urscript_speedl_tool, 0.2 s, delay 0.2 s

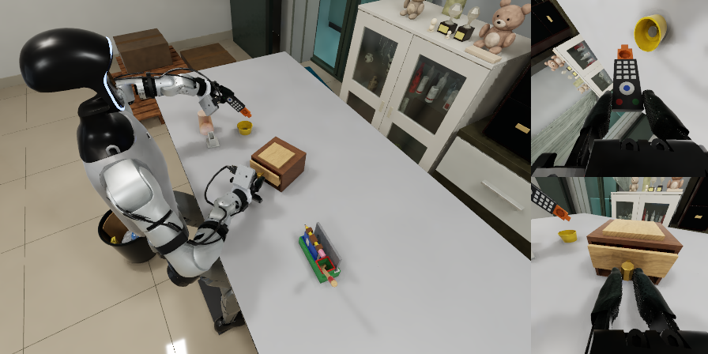R -20 662 593, 50 19 84, 86 0 -51, 15. L -136 573 898, 71 57 41, -68 71 19, 38. Camera 719, 0 74 67, 100 0 0

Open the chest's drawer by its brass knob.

speedl(in_tool([-0.016, -0.018, -0.085, 0.00, 0.00, 0.00]), a=5) # right
rq_move(255) # right
speedl(in_tool([0.000, 0.000, 0.000, 0.00, 0.00, 0.00]), a=5) # left
rq_move(255) # left
